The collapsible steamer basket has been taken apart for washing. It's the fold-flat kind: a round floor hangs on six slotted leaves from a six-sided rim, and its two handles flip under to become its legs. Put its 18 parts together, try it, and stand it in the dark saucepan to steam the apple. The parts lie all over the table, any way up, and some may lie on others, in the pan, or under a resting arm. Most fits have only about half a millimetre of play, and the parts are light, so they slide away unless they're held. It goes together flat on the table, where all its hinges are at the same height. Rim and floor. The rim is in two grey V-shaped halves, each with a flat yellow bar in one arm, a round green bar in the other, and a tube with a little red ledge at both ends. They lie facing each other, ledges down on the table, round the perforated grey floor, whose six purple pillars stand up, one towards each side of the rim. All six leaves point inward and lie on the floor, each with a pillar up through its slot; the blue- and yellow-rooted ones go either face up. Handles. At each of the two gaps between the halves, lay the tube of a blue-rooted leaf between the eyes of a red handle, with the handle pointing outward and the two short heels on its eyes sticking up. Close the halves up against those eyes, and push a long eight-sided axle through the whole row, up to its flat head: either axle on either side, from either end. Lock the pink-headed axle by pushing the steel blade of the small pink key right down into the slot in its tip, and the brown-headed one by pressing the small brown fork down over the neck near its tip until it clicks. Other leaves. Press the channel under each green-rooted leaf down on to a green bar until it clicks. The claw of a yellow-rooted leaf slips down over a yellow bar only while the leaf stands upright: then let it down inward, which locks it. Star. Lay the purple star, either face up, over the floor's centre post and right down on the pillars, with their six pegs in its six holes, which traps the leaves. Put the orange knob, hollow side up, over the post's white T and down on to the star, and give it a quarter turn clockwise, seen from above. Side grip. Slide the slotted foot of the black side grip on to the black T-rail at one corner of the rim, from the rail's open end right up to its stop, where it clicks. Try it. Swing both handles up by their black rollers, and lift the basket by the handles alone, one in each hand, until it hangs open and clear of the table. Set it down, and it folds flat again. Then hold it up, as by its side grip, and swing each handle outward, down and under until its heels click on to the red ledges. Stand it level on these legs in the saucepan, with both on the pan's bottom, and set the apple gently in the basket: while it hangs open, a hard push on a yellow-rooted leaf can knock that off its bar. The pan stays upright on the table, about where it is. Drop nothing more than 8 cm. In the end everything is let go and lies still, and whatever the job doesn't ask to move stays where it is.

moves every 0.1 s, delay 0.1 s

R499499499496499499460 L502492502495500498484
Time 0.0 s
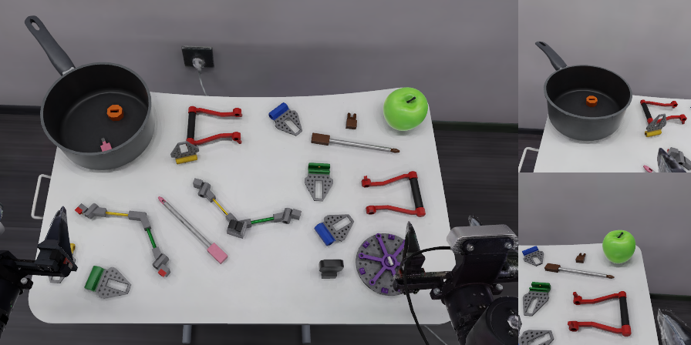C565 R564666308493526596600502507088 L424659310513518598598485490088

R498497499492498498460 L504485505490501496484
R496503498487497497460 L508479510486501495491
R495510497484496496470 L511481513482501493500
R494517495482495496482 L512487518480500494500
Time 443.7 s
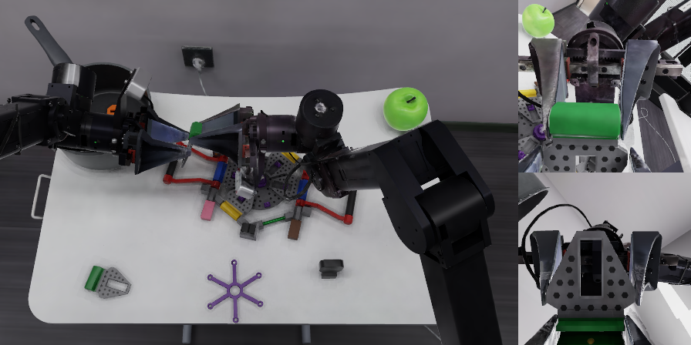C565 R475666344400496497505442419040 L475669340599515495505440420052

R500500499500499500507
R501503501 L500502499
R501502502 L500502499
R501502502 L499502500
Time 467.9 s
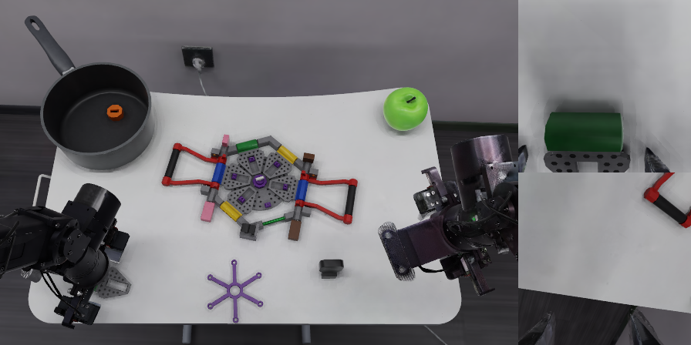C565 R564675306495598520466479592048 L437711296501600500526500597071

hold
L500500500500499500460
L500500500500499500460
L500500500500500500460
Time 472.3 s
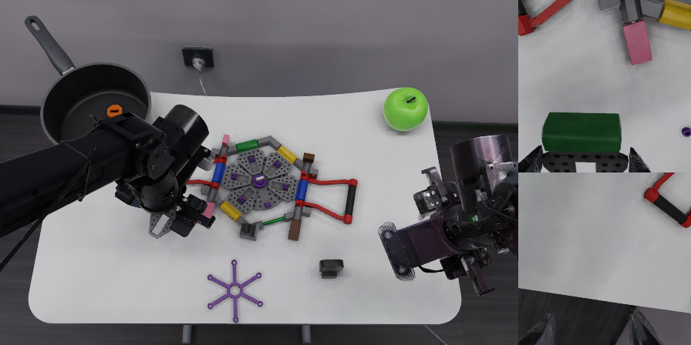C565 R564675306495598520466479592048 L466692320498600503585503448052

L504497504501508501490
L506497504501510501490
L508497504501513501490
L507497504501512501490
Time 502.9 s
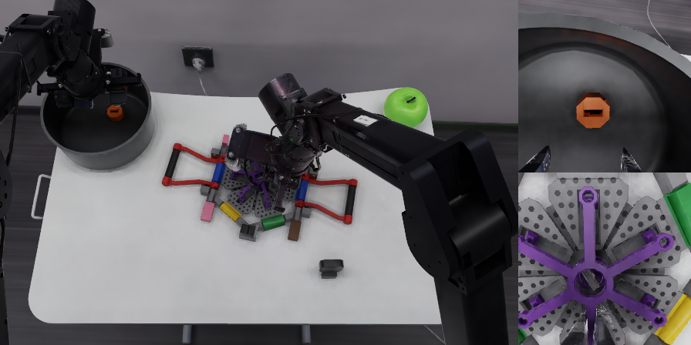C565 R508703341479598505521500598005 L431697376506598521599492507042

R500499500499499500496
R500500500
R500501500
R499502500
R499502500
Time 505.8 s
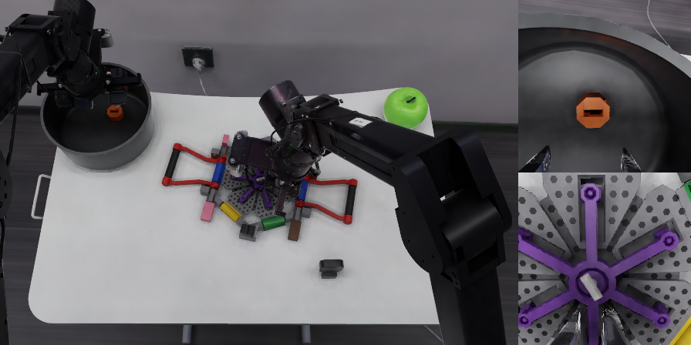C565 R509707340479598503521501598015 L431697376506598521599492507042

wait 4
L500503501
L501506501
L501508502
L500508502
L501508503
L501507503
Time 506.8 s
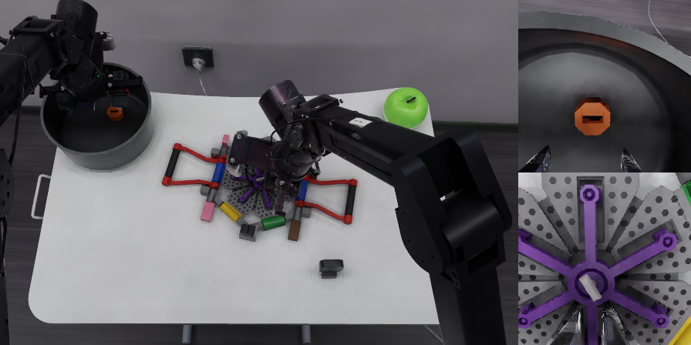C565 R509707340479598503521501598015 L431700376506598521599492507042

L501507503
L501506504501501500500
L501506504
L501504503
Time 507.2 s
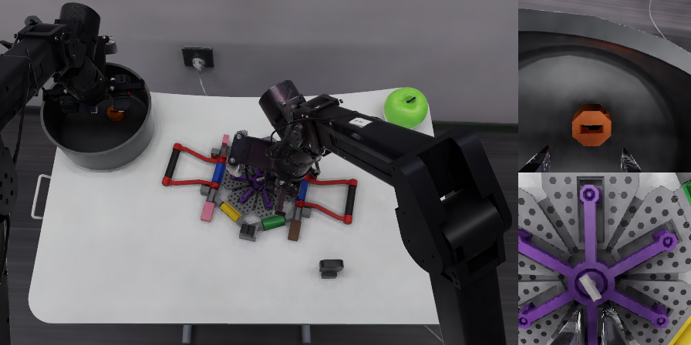C565 R509707340479598503521501598015 L431703377506598521599492507042

L501505503
L501506503
L501507502
L501507503
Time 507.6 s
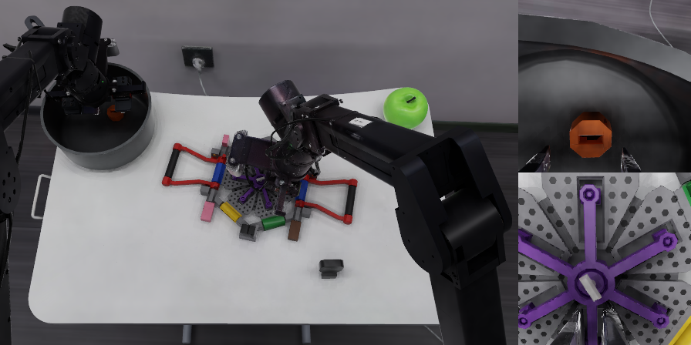C565 R509707340479598503521501598015 L432705377506598521599493507042

L501507504
L501505502
L501503503
L501504504
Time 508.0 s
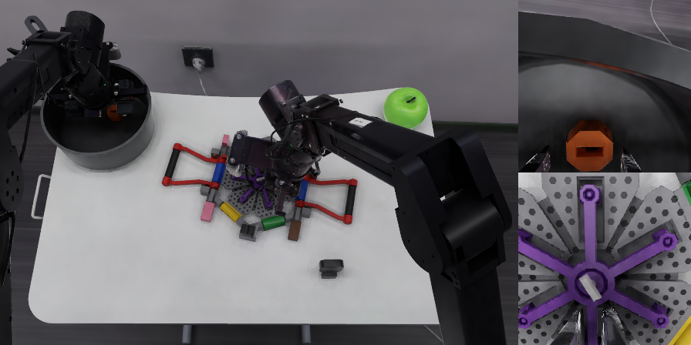C565 R509707340479598503521501598015 L432708378506598521599493507042

L501504503
L501502502
L501499502
L501499502
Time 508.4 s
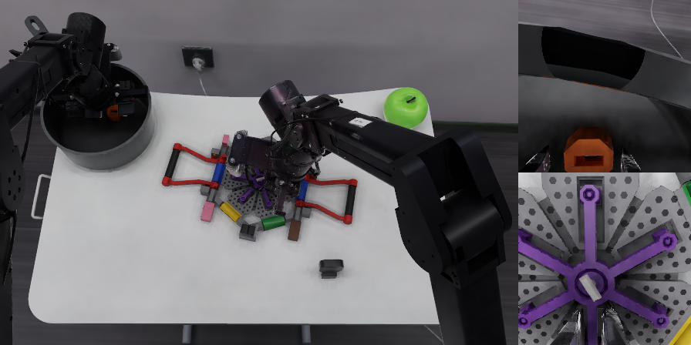C565 R509707340479598503521501598015 L432709378506598521599492507042

L501499502
L501500501500500500460
L501500500500500500460
L501500500500500500472
L500500500500500500473
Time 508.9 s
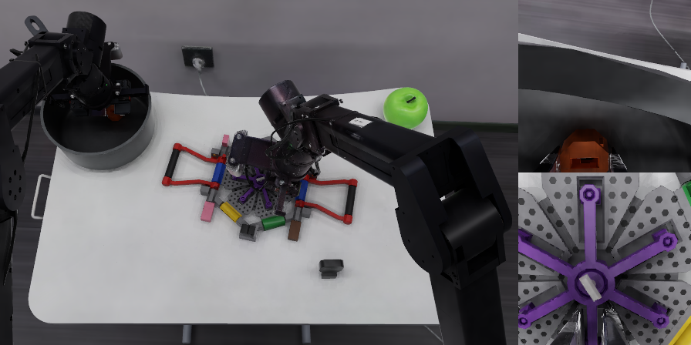C565 R509707340479598503521501598015 L432709378506598521599492507028

L500500500500500500473
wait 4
R501494499 L499486496
R503487499 L498471492
R503488499 L498472493
R498487502500503503500 L498468494
R494485504500505506500 L497466491
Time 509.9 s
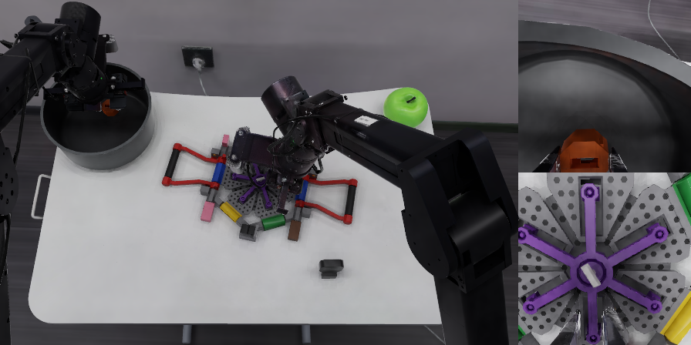C565 R510704340479598504522501598015 L432701376506598521599492507028

R493486503500505506500 L498471492
R490488505501507510527 L498469493
R487490507502509513527 L497466491
R489491507501508511516 L497470493
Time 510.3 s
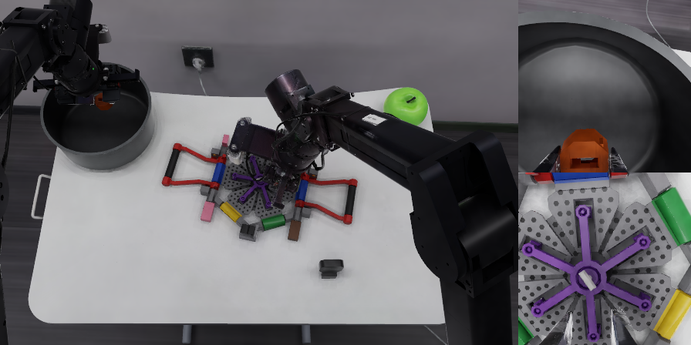C565 R507700342469595507530503595039 L431690373506598520599492507028

R489490508501509513500 L505477500502497496490
R487490507501510516500 L513485504503495493490
R486487509501511519500 L522488507505492488490
R485485510501511519500 L530489511508490485490
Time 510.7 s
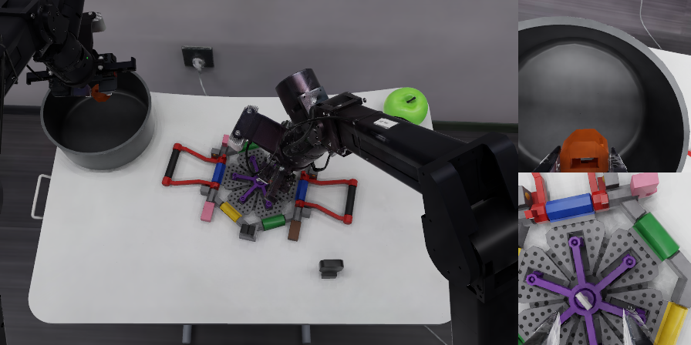C565 R503697344455589512541508591041 L434684375511596524598486512028

R485484509500510520500 L533491512508489482490
R486484508500509520500 L533493511507488481490
R487482506499508521500 L532492510506489481490
R488481505499508521500 L532491509506490481490
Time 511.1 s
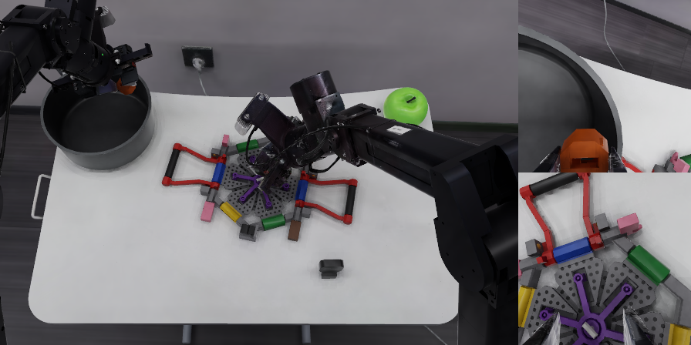C565 R500693346438576518549520585041 L446684378526590534591465523028

R489479503499507522500 L533490507505491480490
R491478501499506522500 L533490505505491479490
R493476499499504523500 L533489502504492478490
R494474497499503523500 L533488501503493478490
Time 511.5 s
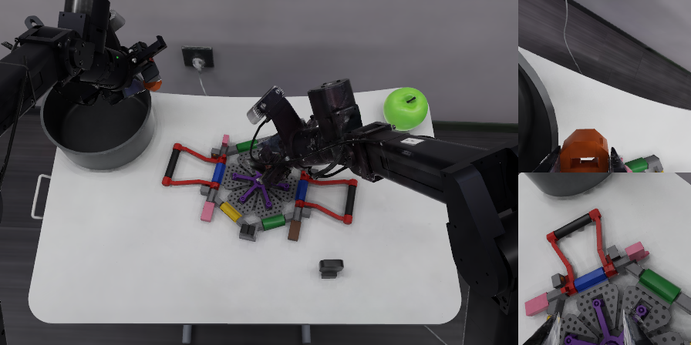C565 R498688346422559522549535579041 L457683379542581542577444532028

R495473493498501523500 L532487498502494478490
R497473490498499522500 L532486496501495478490
R500473485497497522500 L531485493500496478490
R503473481497496522500 L531485491500497477490
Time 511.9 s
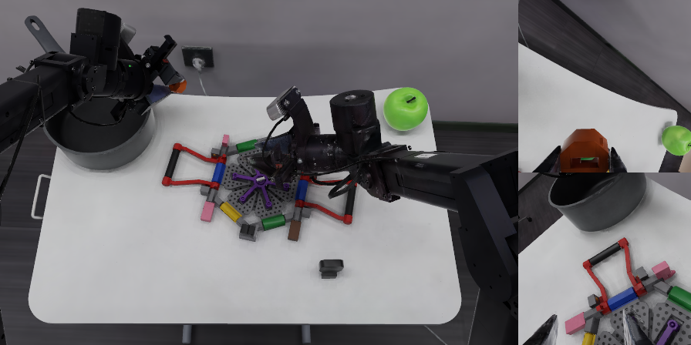C565 R498680342410538521539551576041 L468682377557568546557427538028

R505474474497494521500 L530485487499498477490
R507474470498492520500 L529484484499499477490
R509483466498490518500 L526483482498500479490
R511492464499489515500 L523482482498502480490
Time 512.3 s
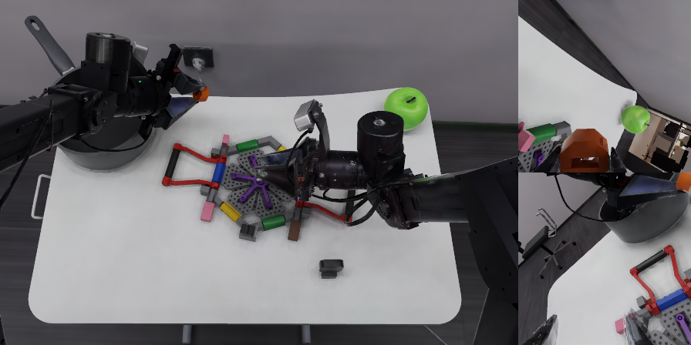C565 R501673331402516512519563575041 L478680370571553545535417542028

R508498471499491511500 L517484486498502485490
R504498485500495506500 L517485481497503484490
R501496496501498502500 L520485473496504481490
L521485466495506480490
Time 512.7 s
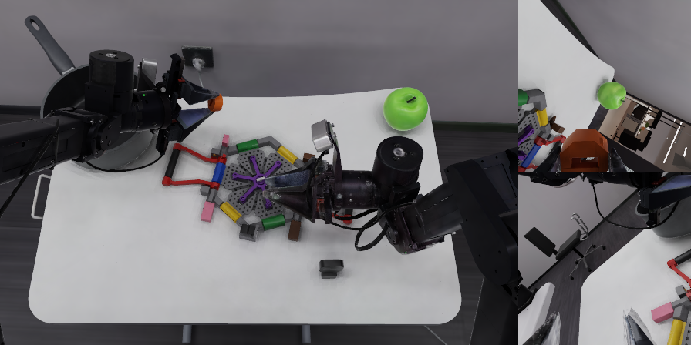C565 R504673324400507505508566575041 L484678363581541541519414547028

L519483465494507480490
L512484478497505486490
L510485476497506488490
L509487469495507487490
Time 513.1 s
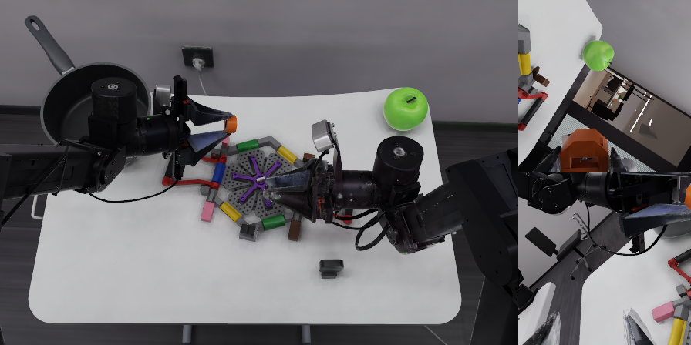C565 R504673324400507504508566574041 L490675353590528534506415552028

L509488471496507488490
L508489470496507489490
L506489468496508489490
L506490466495509489490
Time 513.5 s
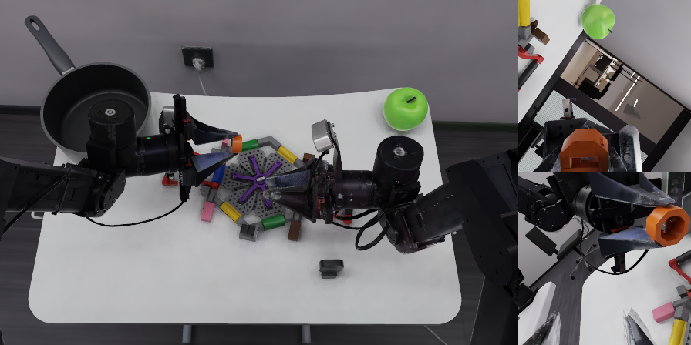C565 R504673324400507504508566575041 L493674341595518525499419559028

L503490479498506493490
L502494483499505495490
L500498483498504496490
L501499481498505495490
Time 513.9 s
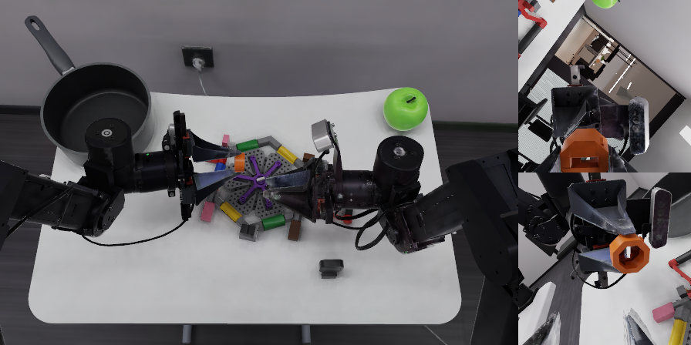C565 R504673324400507504508566575041 L494673333597512519497422563028

L501499484498505496490
L501499487499504497490
L500499489499503497490
L500500489499503497490
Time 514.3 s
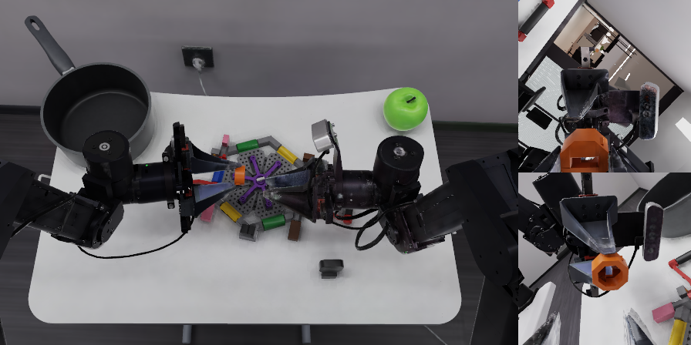C565 R504673324400507504508566575041 L494673329598509516496424565028

L501500489499503498490
L501500489500504498490
L501500491500503498490
L500499494
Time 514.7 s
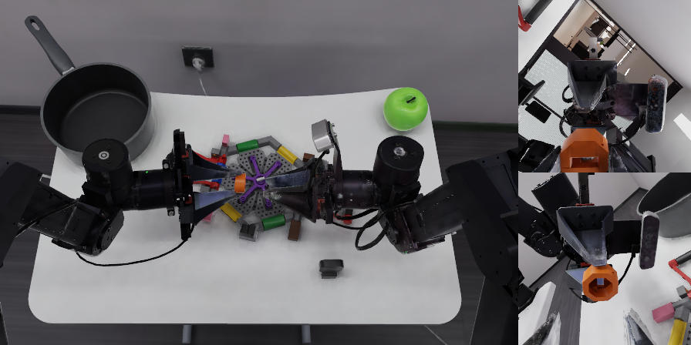C565 R504673324400507504508566575041 L494674326599507513496425566028

L500498496
L500498497
L500499497
L500499497
L500499497
L500499497
L500499497
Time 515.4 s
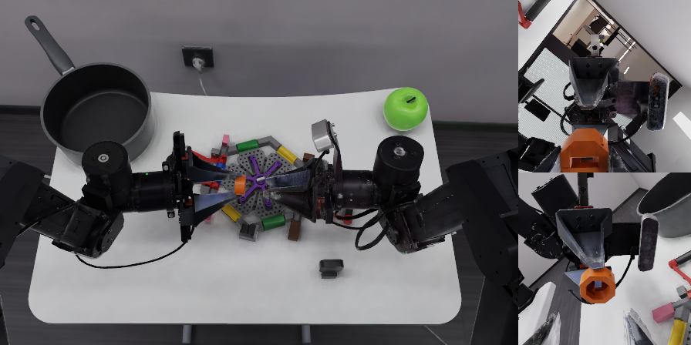C565 R504673324400507504508566575041 L494674326599507513496425566028

L500499498
hold
hold
hold
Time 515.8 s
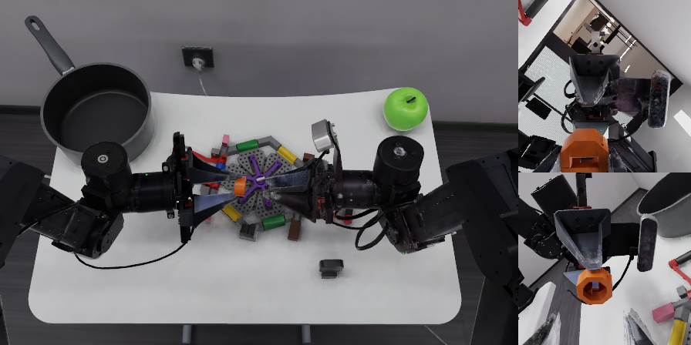C565 R504673324400507504508566575041 L494673325599506512496425566028

R491501501500502503500
R485501501500503505500
R483501502499504506500
R490500503499503504500
R492500504
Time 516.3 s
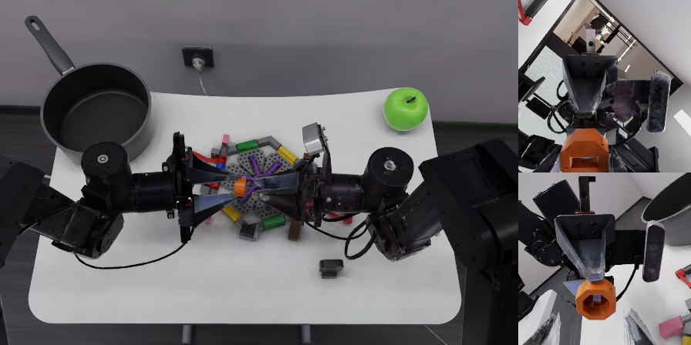C565 R498673323400501506505565576041 L494673325599506512497425566028

R492501504
R491503503
R492503502
R492504502
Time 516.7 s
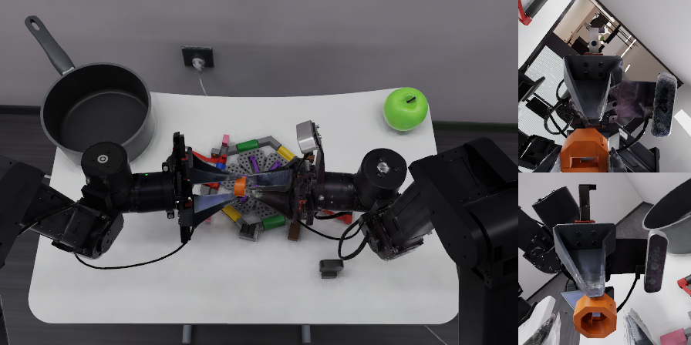C565 R496672324400500507505565576041 L494673325599506512497425566028

R492504502
R494505502
R497504502
R499504502
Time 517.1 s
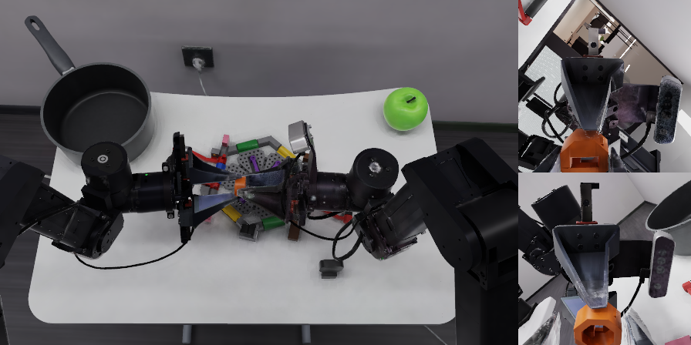C565 R493672324400500506504565576041 L494673325599506512497425566028

R499504502
R499504502
R500504502498501499460
R500504502498501499460
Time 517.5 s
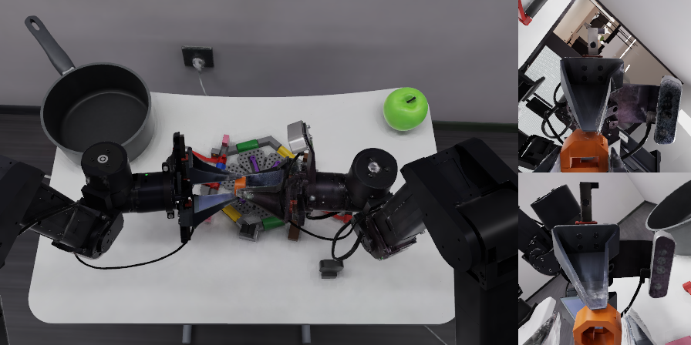C565 R493672325400500507505565576028 L494673325599506512497425566028

R499503500498501500473
R499503500499501500474
R499503500499501500474
R500503501499501500474
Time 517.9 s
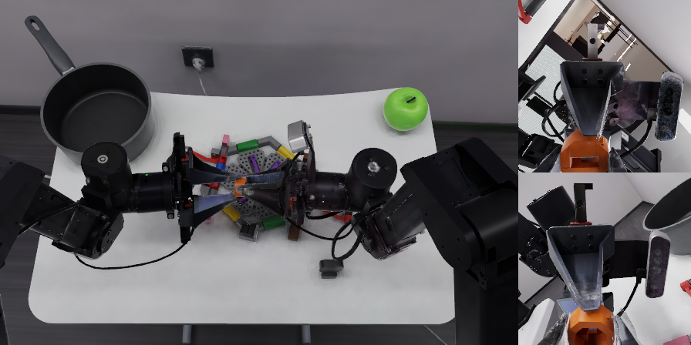C565 R493672325400500507505565576027 L494673325599506512497425566028

R500503501
R500502501
R499502501
R499502500
R500502500
R500502501
R500502501
R499502501
R499502500
R500502501
R500502501
R499502500
R499502500
R500502501
R500502501
R500502500
R499502500
R499502500
R500502501
R500502501
R500502501
R499502500
R499502500
R500502501
R500502501
R499502500 L500500500500500500514
R499502500 L500500500500500500510
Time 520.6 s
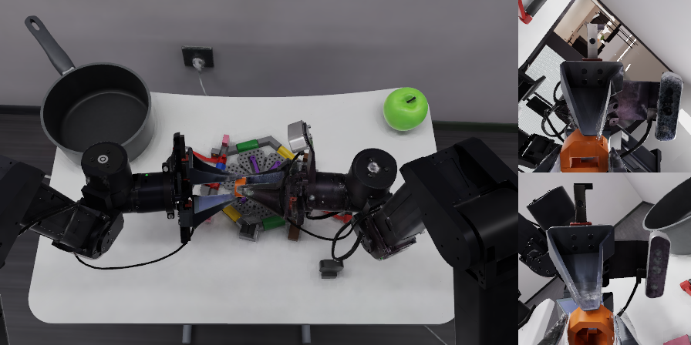C565 R493673325400500507505566575027 L494673325599506512497425566029

R500502501 L500500500500500500507
R500502501
R499503500
R499503500
R500502501 L494499498
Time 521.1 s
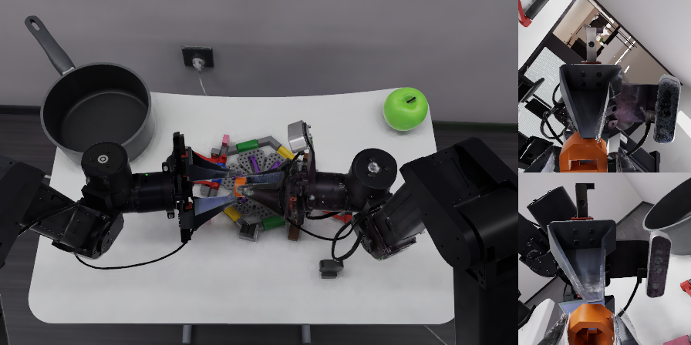C565 R493672325400500507505565576027 L494673326599506513496425566037

R500503501 L490499498
R499503500 L489499498
R499503500 L491498498
R500503501 L492498498
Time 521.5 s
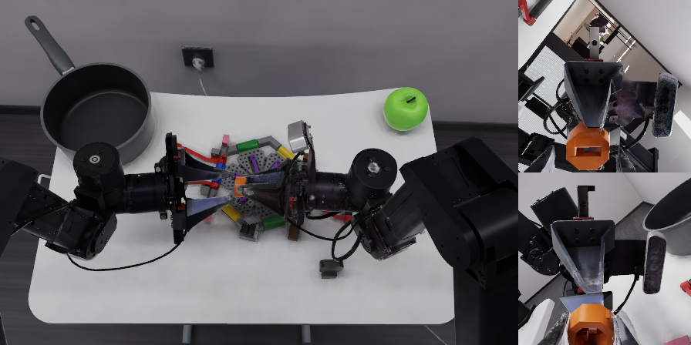C565 R493672325400500507505565576027 L491674325599506513496426567037

R500503501 L492498498
R500503501 L492498498
R499503500 L493499498
R499503500 L496499498
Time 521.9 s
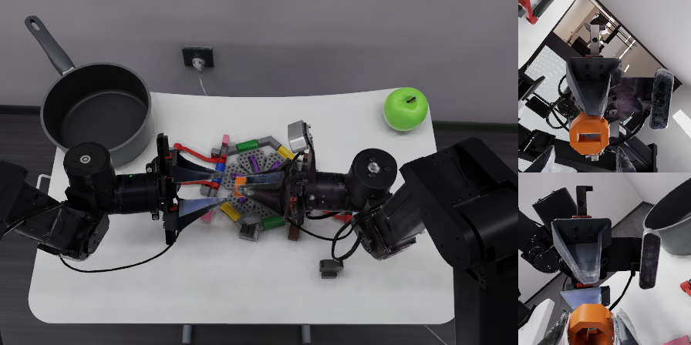C565 R493672325400500507505565576027 L488673325599506512496425566037

R500503501 L499499498
R500503501 L500498498
R499503500
R499503500
